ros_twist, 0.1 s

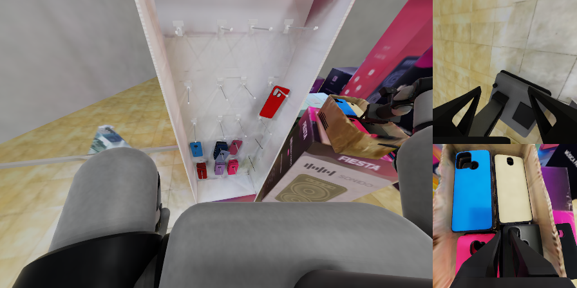R 546 -635 108, 57 -21 -79, -35 -94 -1, 19. L -20 357 -422, -46 15 -87, 86 31 -40, 89. Base. Camera 64 60 446, 69 0 -72, 0 -100 0

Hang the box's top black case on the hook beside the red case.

right_twist: {linear: {x: 0.001, y: -0.002, z: -0.023}, angular: {x: 0.00, y: 0.00, z: 0.00}}
right_gripper: {position: 0.019}
left_twist: {linear: {x: 0.000, y: 0.000, z: 0.000}, angular: {x: 0.00, y: 0.00, z: 0.00}}
left_gripper: {position: 0.089}
cmd_vel: {linear: {x: 0.000, y: 0.000}, angular: {z: 0.00}}
